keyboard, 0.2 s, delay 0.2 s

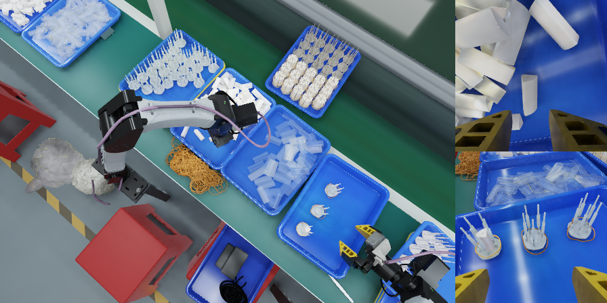R 352 825 -26, -57 43 70, 78 1 63, 62. L -31 887 306, -8 99 15, 44 17 -88, 28. Camera 947, 0 96 26, 100 0 0

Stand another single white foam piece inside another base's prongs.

L> d1
